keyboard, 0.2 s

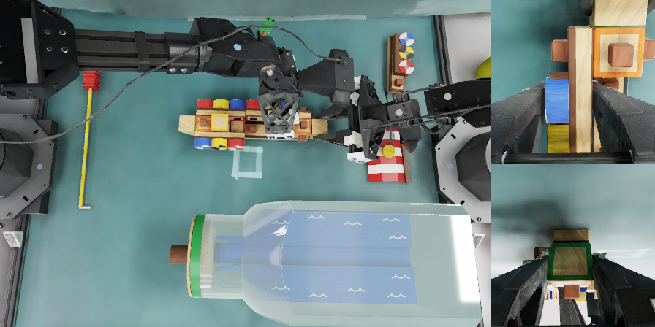R 154 625 203, -71 70 3, -3 1 -100, 30. L 85 625 238, 26 96 -2, -4 -1 -100, 29. Camera 667, 1 98 21, 100 -1 0

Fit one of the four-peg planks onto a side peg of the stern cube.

R> a1 w2 e1 z16 L> a1 s1 e1 z12
